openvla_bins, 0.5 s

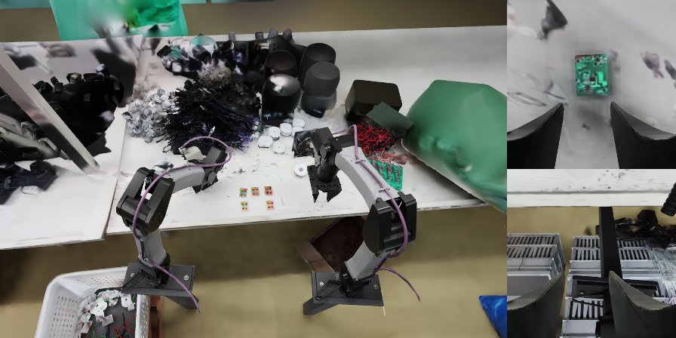R 228 97 948, -3 52 85, 100 -5 7, 43. L -206 54 1106, -38 -2 92, 81 -48 33, 46. Camera 1003, 2 -53 -85

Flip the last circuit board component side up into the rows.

128 128 128 128 128 128 128 128 128 128 128 129 126 137
